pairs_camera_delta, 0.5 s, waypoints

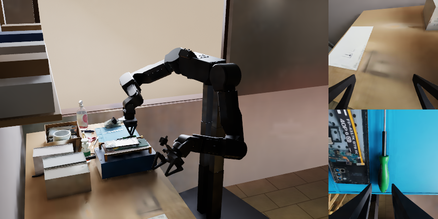R -195 133 1992, 3 93 36, -32 -33 89, 33. L -16 258 1451, -65 67 -35, -56 -12 82, 99. Base. Camera 853, 0 -94 -34

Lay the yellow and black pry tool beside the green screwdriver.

R: position x=-39 y=-22 z=-29 rotation rx=-2.0 ry=-17.7 rz=-6.8 grip=+1 | L: position x=+0 y=+0 z=+0 rotation rx=+0.1 ry=+0.1 rz=+0.0 | base forward=+0 left=+0 turn_left=+0.0
